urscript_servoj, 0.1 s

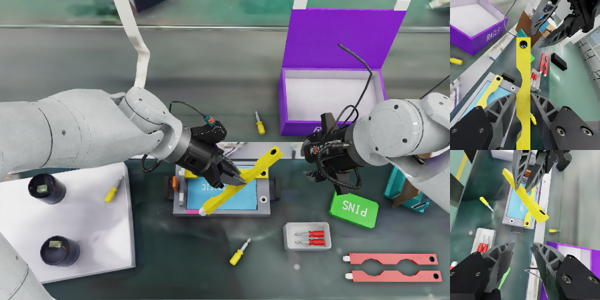R joints 39 -15 -28 -124 35 31 68, 341 -174 205, 13 36 -92, 97 14 19, 34. L joints 130 73 -111 -111 -130 7 -43, 318 -34 168, -17 -74 -66, -82 -26 51, 24. Camera 96 -2 859, 38 0 -92, 1 -100 1
servoj([0.6761, -0.2579, -0.4901, -2.1586, 0.6038, 0.5448, 1.1882]) # right
rq_move(145) # right
servoj([2.2705, 1.2660, -1.9332, -1.9411, -2.2614, 0.1144, -0.7430]) # left
rq_move(179) # left

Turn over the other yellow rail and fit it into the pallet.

servoj([0.6799, -0.3864, -0.5054, -2.0348, 0.6405, 0.6791, 1.2896]) # right
rq_move(146) # right
servoj([2.2420, 1.4624, -1.9898, -1.9320, -2.1600, 0.1373, -0.6152]) # left
rq_move(218) # left
